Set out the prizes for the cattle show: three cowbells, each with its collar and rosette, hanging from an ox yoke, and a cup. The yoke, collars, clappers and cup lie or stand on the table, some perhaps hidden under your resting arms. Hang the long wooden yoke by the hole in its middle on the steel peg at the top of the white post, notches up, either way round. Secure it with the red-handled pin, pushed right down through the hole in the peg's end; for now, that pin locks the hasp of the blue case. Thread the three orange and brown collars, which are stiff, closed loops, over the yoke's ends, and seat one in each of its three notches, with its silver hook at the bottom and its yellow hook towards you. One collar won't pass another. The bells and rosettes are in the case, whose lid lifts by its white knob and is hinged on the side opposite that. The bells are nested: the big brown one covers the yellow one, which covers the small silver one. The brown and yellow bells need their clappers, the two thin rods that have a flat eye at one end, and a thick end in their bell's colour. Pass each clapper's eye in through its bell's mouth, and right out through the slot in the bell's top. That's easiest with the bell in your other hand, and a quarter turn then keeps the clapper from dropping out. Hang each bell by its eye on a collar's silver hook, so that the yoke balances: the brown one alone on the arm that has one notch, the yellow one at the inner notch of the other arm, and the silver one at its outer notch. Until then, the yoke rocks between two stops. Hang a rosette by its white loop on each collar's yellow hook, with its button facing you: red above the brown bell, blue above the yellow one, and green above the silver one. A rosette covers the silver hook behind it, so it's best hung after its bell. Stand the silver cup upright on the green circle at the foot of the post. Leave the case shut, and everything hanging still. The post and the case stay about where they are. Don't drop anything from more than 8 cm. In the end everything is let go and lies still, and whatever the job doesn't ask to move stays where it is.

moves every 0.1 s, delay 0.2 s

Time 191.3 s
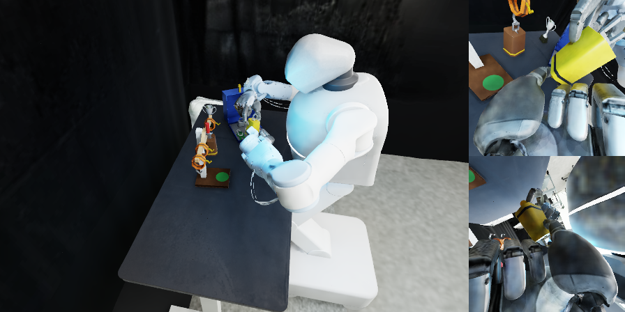C543 R522677500518565426590519539036e602685576 L521693493460515590589528535013e543640373

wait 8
R496504500500506499490 L496502500501495501490
R492507500499510498490 L491505500501490502490
R494507500499507498490 L494505500501492502490
R494506501500507498490e506500500 L494504500501492502490
R493506501500509497490e508501499 L493504500501490502490
R494506500500508497490 L494504500500492502490
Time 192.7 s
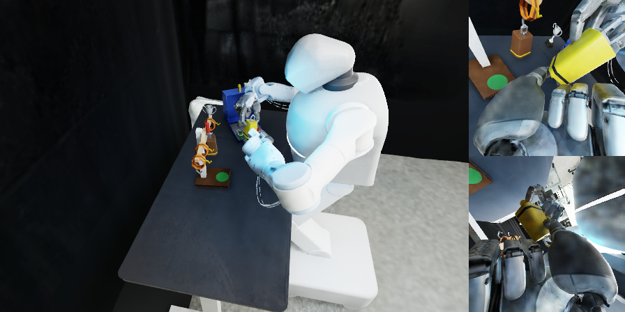C543 R519679500510563423595518527036e605687574 L518694493448512584583530547013e543642373

R494506500499507498490 L494504500500493502490
R495505501499507498490 L495504500501492501490
R495505501500507498490 L496503500501493501490
R496505500500506498490 L496503500500494502490
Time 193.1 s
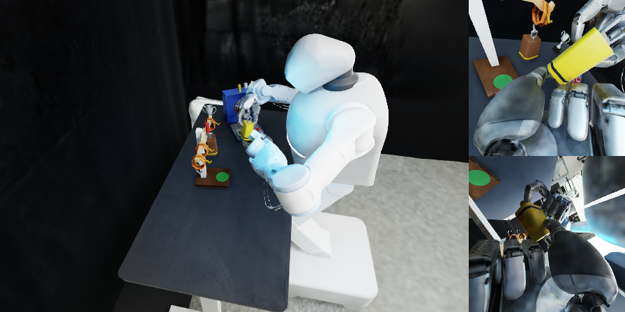C543 R516680501503562421598515515036e607688573 L515696493437509577575531558013e544644373

R496505500500505498490 L496503501500494502490
R496504500500504498490 L496503501500495501490
R497504500500504499490 L497502500500496501490
R498504500500504499490 L498502500500496501490
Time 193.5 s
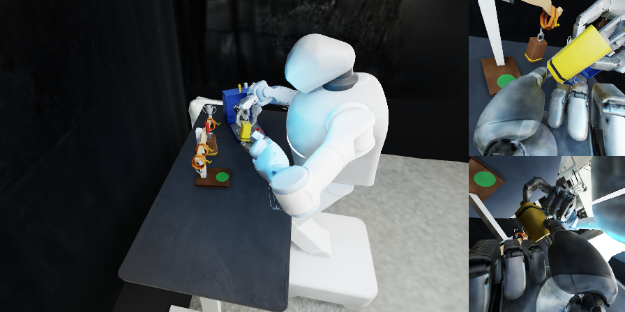C543 R514682501498561421599513508036e609690570 L513697493430508571569532565013e544646374

R498504500500504498490 L498502501500496501490
R497503500500503499490 L497502501500497501490
R498503500 L498501501
R499503500500502499490 L499502500500498501490
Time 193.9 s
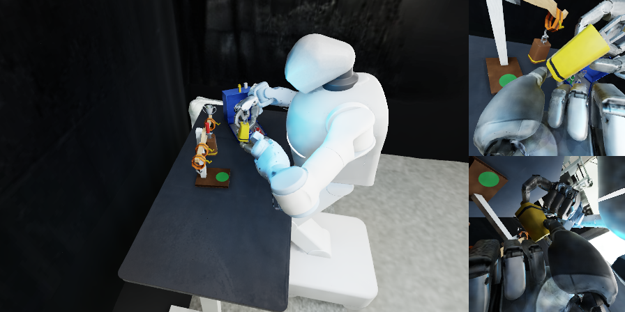C543 R513682501494561421599513502036e610691569 L511698493425507566564533569013e543647374

R498504500500504498490 L498502500500496501490
R498504500500504498490 L498502501500496501490
R498503500500503499490 L498502501500497501490
R498503500500503499490 L498502500500497502490
